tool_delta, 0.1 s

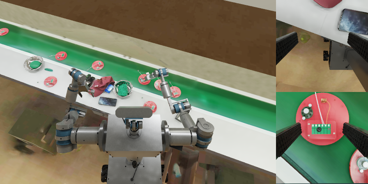R 99 1345 848, -17 90 40, 93 2 36, 81. L -413 1223 596, 2 100 -2, 100 -2 1, 93. Camera 1364, 1 88 47, 100 -2 0

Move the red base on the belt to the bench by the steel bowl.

R496500506500499500499 L500500500500500500500
